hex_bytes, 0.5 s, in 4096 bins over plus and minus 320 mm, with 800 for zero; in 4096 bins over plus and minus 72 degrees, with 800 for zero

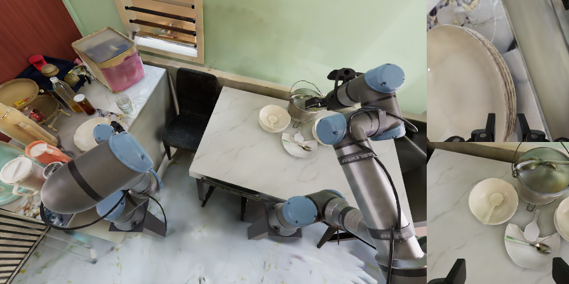R 449 582 534, 0 88 48, 100 1 -3, 88. L -559 897 537, -41 84 35, 67 54 -51, 25. Camera 1019, 2 85 52, 100 -3 0

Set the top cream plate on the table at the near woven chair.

8008008008008008000017FD80485D8018007FFEA0
